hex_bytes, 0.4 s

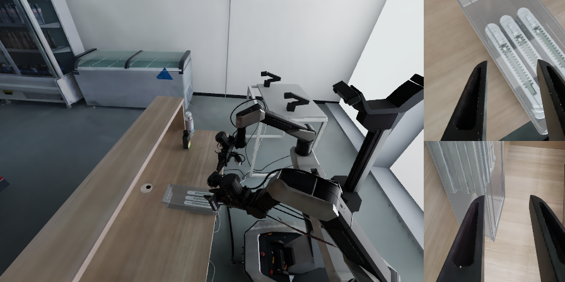R 36 750 691, -38 23 -89, -8 -97 -22, 26. L -13 647 466, -67 52 54, 63 0 78, 29. Camera 864, 0 62 78, 100 0 0

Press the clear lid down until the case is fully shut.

7F88057FF800801801C0D7F9804801800800800B70
